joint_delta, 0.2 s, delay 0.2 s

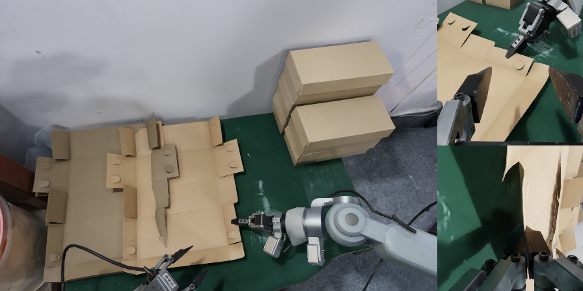R joints -61 34 -17 121 -61 20 -17, 288 19 23, 26 82 -51, 11 50 86, 2. L joints 29 19 74 -142 -31 -24 -4, 200 120 134, 50 -75 -44, -84 -54 -2, 56. Camera 137 94 809, 44 -9 -89, -16 -99 1

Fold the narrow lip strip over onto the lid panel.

R488399565482644582512498 L538405600498631519342499
